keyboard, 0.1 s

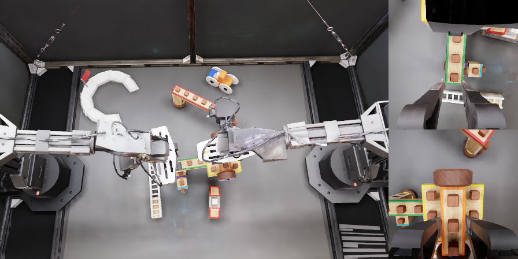R 76 764 174, -2 99 15, 99 0 13, 31. L -57 780 159, 18 98 3, 19 0 -98, 22. Camera 925, -1 95 31, 100 1 0

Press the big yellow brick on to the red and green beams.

R> x31 L> f3 s1 x1
